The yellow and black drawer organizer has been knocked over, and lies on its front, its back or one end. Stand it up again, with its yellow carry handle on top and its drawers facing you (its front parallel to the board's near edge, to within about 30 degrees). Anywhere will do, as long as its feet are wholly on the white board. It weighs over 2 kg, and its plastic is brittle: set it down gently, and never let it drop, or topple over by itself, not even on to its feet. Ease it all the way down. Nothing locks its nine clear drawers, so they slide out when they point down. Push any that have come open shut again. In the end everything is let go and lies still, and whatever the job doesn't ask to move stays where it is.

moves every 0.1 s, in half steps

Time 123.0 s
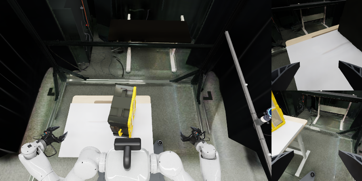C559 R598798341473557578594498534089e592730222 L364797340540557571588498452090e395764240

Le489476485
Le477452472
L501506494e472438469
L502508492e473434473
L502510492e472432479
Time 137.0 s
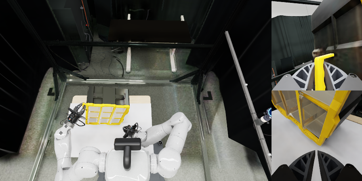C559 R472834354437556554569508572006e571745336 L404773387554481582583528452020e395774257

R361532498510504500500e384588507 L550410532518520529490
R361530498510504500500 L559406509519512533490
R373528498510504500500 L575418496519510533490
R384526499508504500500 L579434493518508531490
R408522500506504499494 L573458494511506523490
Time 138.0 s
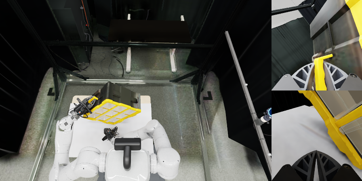C559 R433843355440550563573500569000e535765331 L427756389568492573562559449021e389770262

L502492498
L502492498
L502492498
L502492498
L500494500
L498494500
L498496500
L498496500
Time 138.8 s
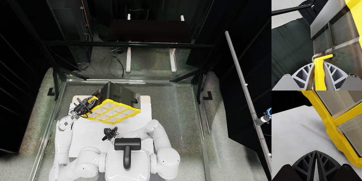C559 R433843355440550563573500569000e535765331 L427755389569492572562560449021e389770262

hold
hold
hold
hold
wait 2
R501504513500516498500
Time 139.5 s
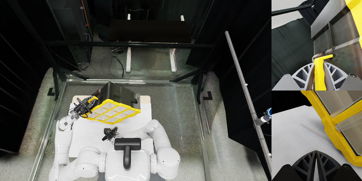C559 R434843356442550565574500567000e534766330 L427755389568491572562560449021e389769262

R505510524500532498500
R501514525500542502500
R502516529500546502500
R499514533498544500500
R502514537498544500500
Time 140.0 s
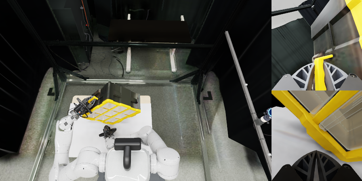C559 R435846364471550582594499534000e523772322 L427755389568491572562560449021e389770262

R500510547500526500500 L522498503501500504490
R497508551500508500500e487508483 L542496503502500511490
R523504536e520510500 L573496504500498516490
R541506511 L590500508499494522490
R536504504 L599506506497494524490
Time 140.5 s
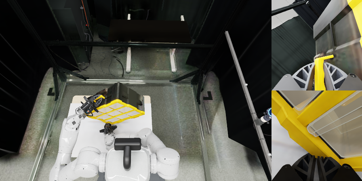C559 R438848371476550583596500528000e521774319 L442752390566498575555569453020e389770264

R525500506 L597510505497494524490
R519500506 L595518505496498526490
R515500505 L593522504494500527490
R511500505 L589526506494500527490
R511500505 L583528506496500526490
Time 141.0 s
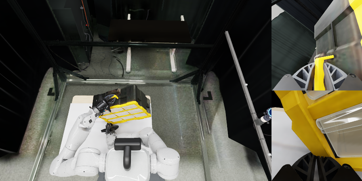C559 R441847371477550583596500527000e524774320 L466754391563513576540579453020e388770275

R510500502 L578532507496500526490
R510500502 L574534508494498525490
R510500502e511508496 L566534509495498523490
R508500502e512508494 L560532507495498521490
R511502505 L556530506496500520490
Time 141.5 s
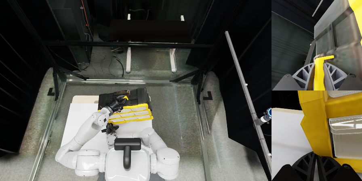C559 R441847371476550583596500528000e526775320 L484760392559527576524584452020e392771290

R511502505 L550528507496500518490
R513502505 L544526506498498516490
R511502507 L538522506499498514490
R510502502 L534518505499498512490
R508502500 L531514507499498512490
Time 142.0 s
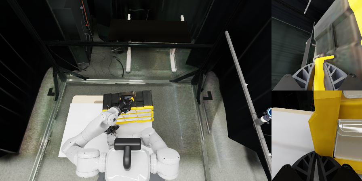C559 R442847371476550583596500527000e526775320 L495766393556535575513586450020e398773301

R506502491 L527512506499498512490
R503504484 L525510506500498510490
R500504480 L521508505500498508490
R499500477 L519508506500498508490
R498500481 L517508506500498508490
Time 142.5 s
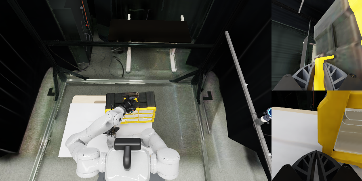C559 R443847368477550584596499527000e527776319 L502769393553540574506586449020e402772308

R500502484 L513506505503496507490
R502500490e507510489 L511504507503496507490
R502500492e508510490 L511506505501498506490
R505498489500490500500 L505502503501498504514e518512500
R504492482500480500500 L502502502e518516494
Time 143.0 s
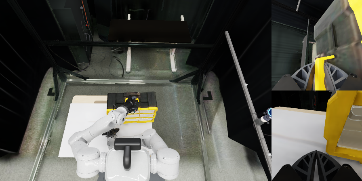C559 R442847364472550582595500532000e530777319 L504769394551541576503587451027e406773311

R509488479500474500500 L502504500498498500505
R507486477500472500500 L501514496496500501495
R508486475500472498500 L500514498498500502504
R508484475500470498500 L498512498
R508484475500470500500 L488502481
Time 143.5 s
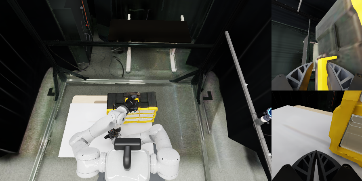C559 R443843358452550572583500555000e542772326 L504768393551541576503587451034e406773310

R509486477500472500500 L479492465e487506477
R509488479500476500500 L460460467498506500500e471496475
R508488483500478498500 L449442470498514500500
R506494491500488498500 L427444486502524500500
R504498499 L417462494502532502500
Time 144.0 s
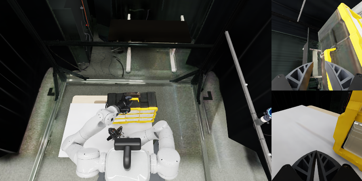C559 R444840354441550563573500569000e549767330 L493756385563541566495587451034e396769304

R503502497 L403480503500532502500
L403490505498532502500
L405496505497530503500
L409496504497530503500
L425496506498522502500
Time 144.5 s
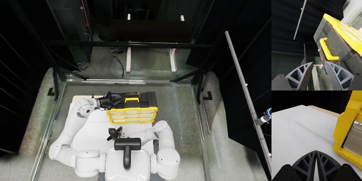C559 R444840354441550563572500569000e549767330 L472752384581542542479587455034e384761295

L439494507500516500500
L469496503500510500500
L486500507
hold
L498504500
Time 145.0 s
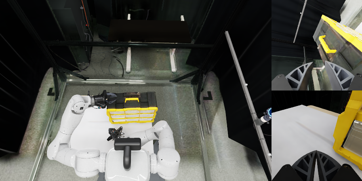C559 R444840354441550563572500569000e549767330 L467751385583541538477587456034e382759295

L498504500
hold
hold
hold
hold
hold
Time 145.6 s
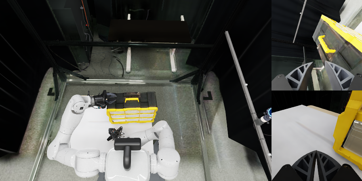C559 R444840354441550563572500569000e549767330 L467752385583542537476587456034e382758295

hold
hold
hold
hold
hold
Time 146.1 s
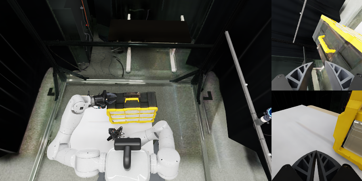C559 R444840354441550563572500569000e549767330 L467752385583542537476587456034e382758295

hold
hold
hold
hold
hold
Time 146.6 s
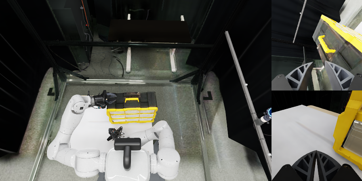C559 R444840354441550563572500569000e549767330 L467752385583542537476587456034e382758295

done
